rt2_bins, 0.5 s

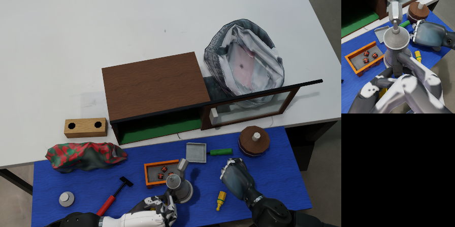R 418 -197 10, 32 -13 -94, 49 87 5, 18, tips -74 90 151, -80 132 160, -83 101 130, -110 121 131, -97 103 84. L 312 22 186, 52 -55 -65, -60 -78 18, 12, tips 65 102 153, 68 139 158, 74 111 130, 101 133 132, 88 112 84. Camera 140 38 957, 46 -5 -89, -11 -99 0

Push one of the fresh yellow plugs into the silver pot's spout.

0 126 129 145 128 128 128 245 128 128 128 128 128 128 128 128 128 128 128 128 128 128 128 128 128 128 128 128 128 255 128 128 128 128 128 128 128 128 128 128 128 128 128 128 128
